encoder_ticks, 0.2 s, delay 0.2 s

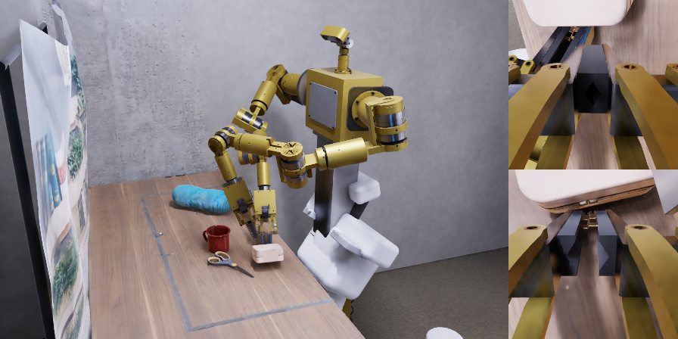R joints -39 112 37 -30 39 46 -13, 361 234 20, 16 57 -81, 93 -35 -6, 10. L joints 13 92 -17 -35 -80 106 -132, 404 214 84, -34 8 -94, 92 -17 -35, 0. Camera 936 1677 907, -32 -88 -34, -94 34 0
1605,3325,2474,1703,2492,2573,1900,10,2194,3098,1849,1652,1138,3256,545,0

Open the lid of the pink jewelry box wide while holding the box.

1605,3325,2474,1703,2492,2573,1900,0,2205,3100,1854,1667,1144,3241,556,0
